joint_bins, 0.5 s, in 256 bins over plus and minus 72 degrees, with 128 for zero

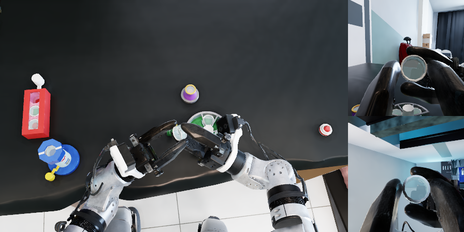R joints -28 -23 19 41 96 68 51, 272 -7 147, 31 88 35, -13 40 -90, 27. L joints -7 9 -23 29 -31 -47 -47, 265 5 151, 54 -75 38, -82 -57 2, 27. Camera 91 -8 723, 35 3 -94, 9 -100 0

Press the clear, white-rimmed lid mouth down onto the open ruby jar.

128 128 128 128 128 128 129 0 128 128 128 129 127 128 128 163
